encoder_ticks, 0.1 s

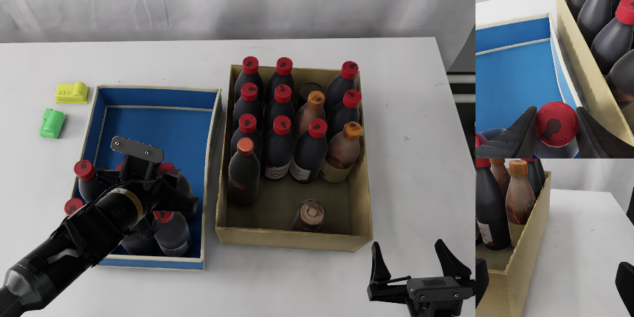R joints 4 2 1 -5 19 4, 180 -294 166, 97 2 -26, 3 -100 2, 100. L joints -35 74 -47 23 22 -34, 310 109 207, 69 -29 -66, -37 -93 2, 31. Camera -3 0 865, 46 -2 -89, -2 -100 1
2092,2067,2056,1988,2268,2098,100,1651,2893,1517,2315,2297,1661,31

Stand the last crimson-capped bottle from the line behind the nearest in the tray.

2092,2067,2056,1988,2268,2098,100,1650,2911,1518,2337,2299,1649,0
